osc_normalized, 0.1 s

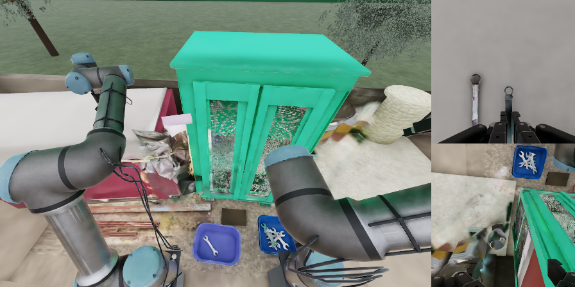R 267 -529 996, 49 -1 -87, -1 100 -2, 87. L 620 597 764, -1 0 -100, 7 -100 0, 9. Camera -83 63 1327, 68 0 -73, 0 -100 0

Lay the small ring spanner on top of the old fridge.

[0.000, 0.000, 0.000, 0.000, 0.000, 0.000, -1.00, 0.002, 0.001, -0.018, 0.000, 0.000, 0.000, 0.94]
